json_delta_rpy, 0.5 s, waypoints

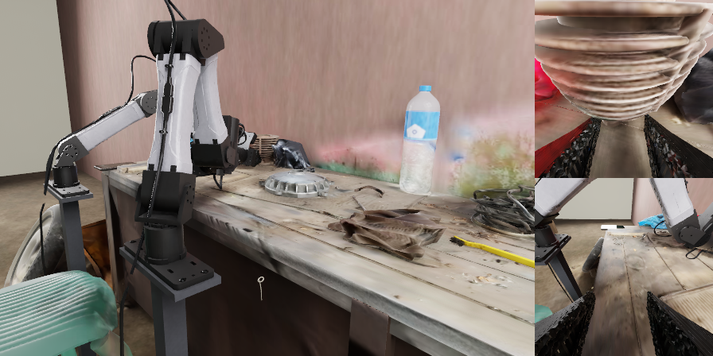R 255 19 91, 9 97 -24, 100 -9 2, 58. L 668 257 25, 92 25 -30, 26 -97 -1, 50. Camera -254 -850 292, 65 72 -23, 75 -67 1

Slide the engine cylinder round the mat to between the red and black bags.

{"right": {"position": {"x": 0.0, "y": 0.0, "z": 0.2}, "grip": 0.61}, "left": {"position": {"x": 23.2, "y": 11.4, "z": 31.1}, "rotation": {"roll": -0.6, "pitch": -5.4, "yaw": -0.1}, "grip": 0.52}}
